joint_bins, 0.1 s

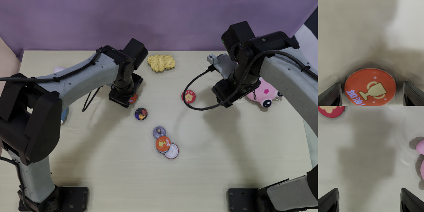R joints 19 99 79 -70 0 -15, 295 -209 122, -1 0 -100, 55 -83 -1, 64. L joints -32 122 84 -52 0 -96, 334 103 14, 1 -1 -100, 90 -44 1, 64. Camera 63 -12 744, 30 1 -95, 1 -100 -1

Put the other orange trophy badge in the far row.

138 129 127 128 129 138 169 128 125 128 127 127 128 169
